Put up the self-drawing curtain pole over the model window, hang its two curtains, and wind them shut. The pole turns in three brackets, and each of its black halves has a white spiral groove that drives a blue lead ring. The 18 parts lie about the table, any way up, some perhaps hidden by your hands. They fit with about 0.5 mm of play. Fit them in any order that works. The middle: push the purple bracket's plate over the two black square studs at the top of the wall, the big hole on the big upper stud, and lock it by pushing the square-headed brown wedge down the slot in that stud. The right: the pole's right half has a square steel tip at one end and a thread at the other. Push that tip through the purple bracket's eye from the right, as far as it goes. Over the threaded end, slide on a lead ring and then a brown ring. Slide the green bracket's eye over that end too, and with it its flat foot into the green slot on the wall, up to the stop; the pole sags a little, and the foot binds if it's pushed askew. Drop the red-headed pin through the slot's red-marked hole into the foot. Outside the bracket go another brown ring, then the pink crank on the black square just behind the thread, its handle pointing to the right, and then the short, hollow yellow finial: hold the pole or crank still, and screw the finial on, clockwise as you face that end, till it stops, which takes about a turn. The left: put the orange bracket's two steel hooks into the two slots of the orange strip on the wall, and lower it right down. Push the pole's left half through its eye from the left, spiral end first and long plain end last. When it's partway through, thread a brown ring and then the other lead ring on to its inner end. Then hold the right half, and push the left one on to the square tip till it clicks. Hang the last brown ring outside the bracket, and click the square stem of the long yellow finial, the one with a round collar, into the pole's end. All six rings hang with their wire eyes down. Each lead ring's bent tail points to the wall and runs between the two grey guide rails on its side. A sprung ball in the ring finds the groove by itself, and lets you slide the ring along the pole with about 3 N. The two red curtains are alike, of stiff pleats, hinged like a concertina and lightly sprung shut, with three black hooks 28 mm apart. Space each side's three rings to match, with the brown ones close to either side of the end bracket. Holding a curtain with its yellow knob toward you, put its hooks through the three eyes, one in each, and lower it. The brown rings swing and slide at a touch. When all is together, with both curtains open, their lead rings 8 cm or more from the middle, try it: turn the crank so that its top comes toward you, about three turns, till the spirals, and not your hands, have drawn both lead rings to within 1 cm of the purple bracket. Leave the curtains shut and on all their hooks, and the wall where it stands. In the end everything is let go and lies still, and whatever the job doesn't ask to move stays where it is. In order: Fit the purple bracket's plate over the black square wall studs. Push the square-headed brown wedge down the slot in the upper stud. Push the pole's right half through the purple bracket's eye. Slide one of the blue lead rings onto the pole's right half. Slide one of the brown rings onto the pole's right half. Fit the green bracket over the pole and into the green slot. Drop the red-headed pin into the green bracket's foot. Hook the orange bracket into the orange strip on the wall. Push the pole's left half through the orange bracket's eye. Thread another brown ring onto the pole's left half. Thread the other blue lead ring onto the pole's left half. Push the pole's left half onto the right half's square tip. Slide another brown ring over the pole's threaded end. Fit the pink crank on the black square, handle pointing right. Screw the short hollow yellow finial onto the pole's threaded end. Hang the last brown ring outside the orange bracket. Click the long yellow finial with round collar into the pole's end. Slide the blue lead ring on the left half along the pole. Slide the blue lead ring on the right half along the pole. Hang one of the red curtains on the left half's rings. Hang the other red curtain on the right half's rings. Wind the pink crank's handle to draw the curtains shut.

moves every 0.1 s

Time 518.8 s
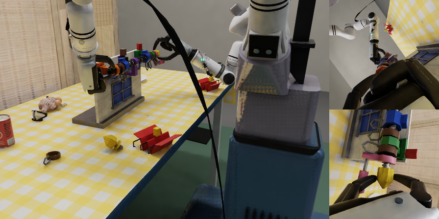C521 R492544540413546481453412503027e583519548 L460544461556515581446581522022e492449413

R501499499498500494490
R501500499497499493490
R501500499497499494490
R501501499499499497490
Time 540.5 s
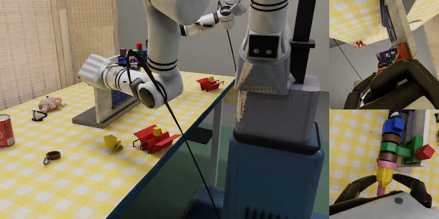C521 R492544537472586456404480522026e579467570 L460545461529526592413468537022e502492373

R500500500493500484490e493462494 L500498500505500510490e510525502
R500500500493500484490e492464491 L500498500506499510490
R500500500493501483490 L501497500506499511490
R500500500493500483490 L501497500506500511490
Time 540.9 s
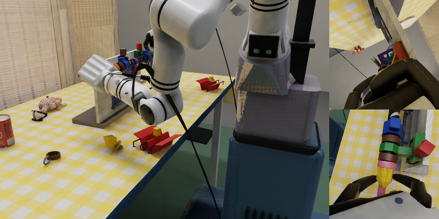C521 R492544537493585448403506522026e575452566 L460545461525525594418454534019e505501375

R500500500493500483490 L501496500506500510490
R500500499493500483490 L502495500506500510490
R500501499496501490490 L502496500504500506493
L502493500503500503500
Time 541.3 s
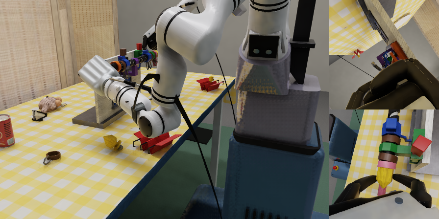C521 R491544537508582443405524522026e569442559 L460546461523524594423445532000e507508378

L502493500
L502493500
L502493500
L502493500
L502493500
L501493500
L501494500
L501494500
L501494500
L501494500
L501494500
L501494500
L501495500
L501495500
L501495500
L501495500
L501495500
L501495500
L501495500
L501495500
L501495500
R500500500500499500514 L501495500
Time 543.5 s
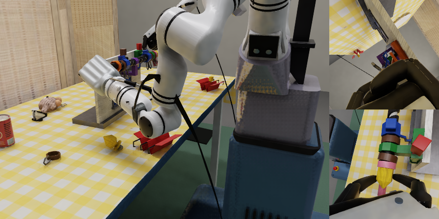C521 R491544537508581442406524522026e569442559 L460546461523523595423444532000e508508378

R500500499500499500506 L501495500
L500495500
L500495500
L500495500
L500496500
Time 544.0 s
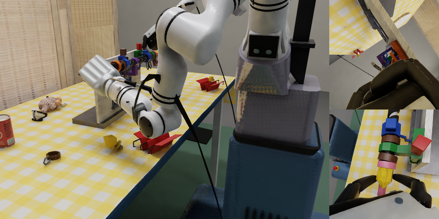C521 R491544537508581442405524522027e569442559 L460546461523523595423444532000e508508378

R500499500500500500515 L500496500
R500498501500500500515 L500496500
R501499502500500500508 L500496500
R500499504 L500496500
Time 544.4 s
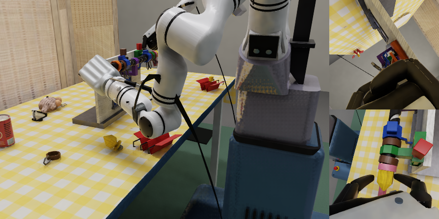C521 R491544536508581442405525521035e570442559 L460546461523523595423444532000e508508378

R500494508 L500496500
R499489512 L500496500
R497481519 L500497500
R496474524 L499497500
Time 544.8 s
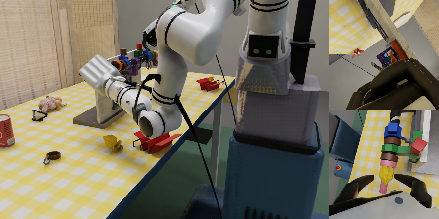C521 R491539540509581442405525520036e572439559 L461545461523523595424444532000e508508378

R497481518 L499497500
R498493508 L499497499
R500499503 L499497499
R500499505 L499497500
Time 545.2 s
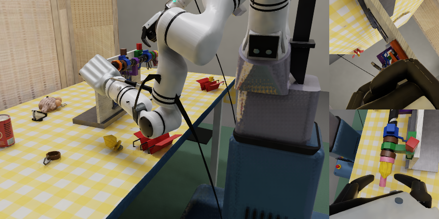C521 R491536542509581442405525520036e574437558 L461545461523523595424444532000e507508378

R500499505 L499497500
R500499505 L499497499
R500499505 L499497499
R500499505 L499497500
R500499505 L499497499
R500499506 L499497499
R499499506 L499497499
R499499505 L499497499
R500499504 L498497499
R500500504 L498498499
R500500504 L498498499
R500500504 L498498500
R499499504 L498498500
R499499504 L498498499
R499500504 L498498499
R500500503 L498498500
R500500503 L498498500
R500500503 L498498499
R500500504 L498498499
R500500504 L498498500498499493500
R500500503 L498498500495499485500
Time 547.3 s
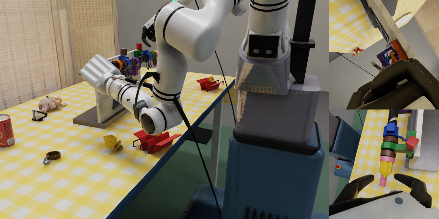C521 R491536543508581442405525521036e574437558 L461545461524523594420450533000e506504376

R499499503 L498498499493500482500
R499499503 L498498499492500482500
R500499503 L497498500492500482500
R500500502 L497498500493500482500
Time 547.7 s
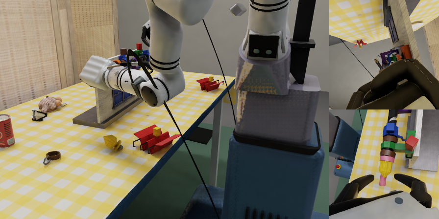C521 R491536543508581442405525521036e574437558 L461545460531526592410477537000e502488371

R500500502 L497498500493500483500
R500500503 L498497501492500483500
R500500503 L498497501492500482500
R500500503 L498497502493501482500
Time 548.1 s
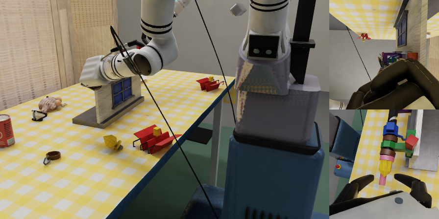C521 R491536543508581442405525521036e574437558 L461545460537526589407505537000e499473371

R500499502 L498497502493501483500
R500499502 L498498503492501483500e498469506
R499499502 L498498503492501483500e500473506
L498497503492501483500
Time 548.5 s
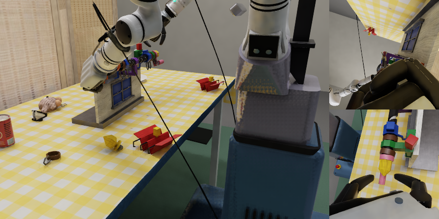C521 R491536543508581442405524521036e574437558 L461545460544523587413534535000e498461374

L498497503492502484500
L498497504493502487500
L496498503494502493500
L496498502493502492500
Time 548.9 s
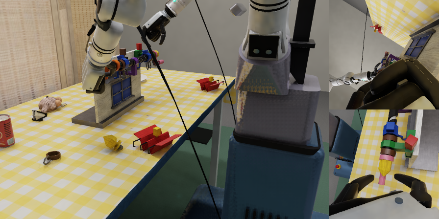C521 R491536543508581442405524521036e574437558 L462545460548520585422555531000e496454380

L496498502493501487500
L495498502491504487500
L494498502491504487500
L493498503492503487500
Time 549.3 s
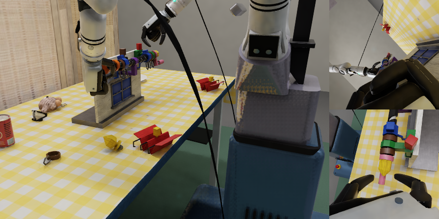C521 R491536543508581442405524521036e574437558 L463545460554515583440576526000e493447402

L492498503492501486500
L490498504495501494500
L489499504499501503500
L488499504501498504500
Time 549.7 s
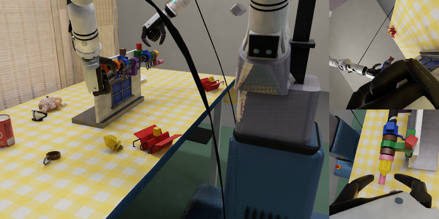C521 R491535543508581442405524521036e574437558 L464545459559513580450584523000e492449410

L486499504501497504500e500501506
L485499504500497504500e500501506
L485499503500497504500
L485499503500498505500
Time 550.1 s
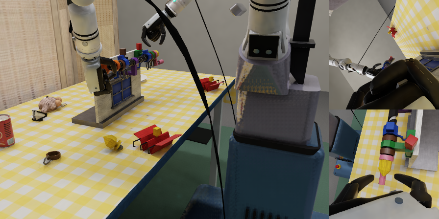C521 R491535543508581442405524521036e574437558 L464545460559513580451584523000e492449411

L485499503500498505500
L485499503500497504500
L485499503500497504500
L485499503500498505500
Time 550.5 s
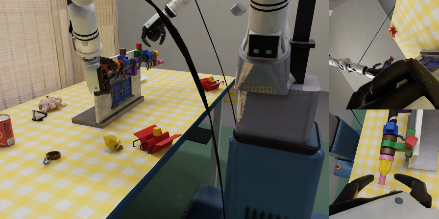C521 R491535543508581442405524521036e574437558 L465545460559513580451584523000e492449411

L485499503500498505500
L484499503500498505500
L488499503500498503523
L491500502500499502523
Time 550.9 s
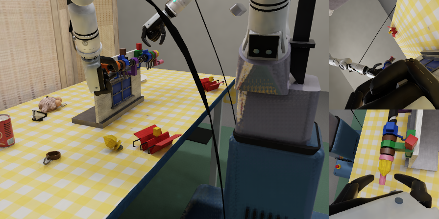C521 R491535543508581442405524521036e574437558 L465544461559512580451584524010e492449411

L493501501500499502515
L494505496498499502505
L493505496e500503511
L491505494498499503525e500504512
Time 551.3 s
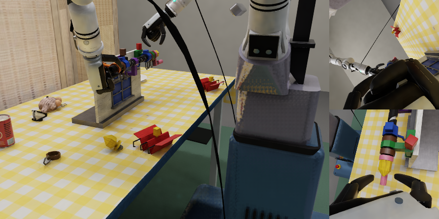C521 R491535543508581442405524521036e574437558 L466543461560510579453585525023e492450413

L488505494498498503524
L486505495498498504513
L485505496498498504505
L485505496498498504500
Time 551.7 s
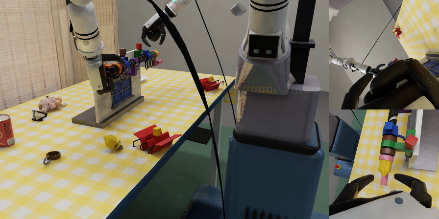C521 R491535543508581442405524521036e574437558 L467543460561509579455585525037e492450414

L486506496498498505500
L486506496498498505500
L485505496498497505500
L485505496498497505500
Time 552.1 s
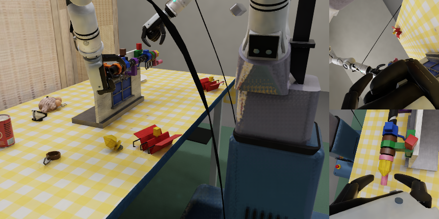C521 R491535543508581442405524521036e574437558 L467543460561509579454585526037e492450414

L485505496498498505500
L485505496497498505500
L485505496497498505500
L486506496498498504500
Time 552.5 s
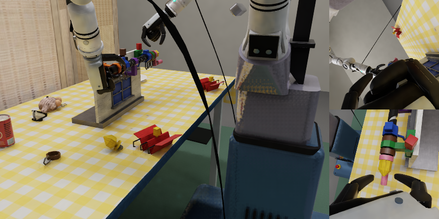C521 R491535543508581442405524521036e574437558 L467543460561509579454585526037e492450414

L486506495498498504500
L486506495498497505500
L486506496497497505500
L486506495497498505500
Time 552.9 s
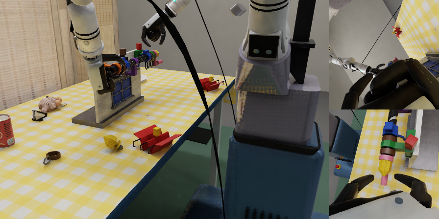C521 R491535543508581442405524521036e574437558 L467543460561509579454585525037e492450414

L485505495498498505500
L485506495498498505500
L485506495498498504500
L485506495497498504500
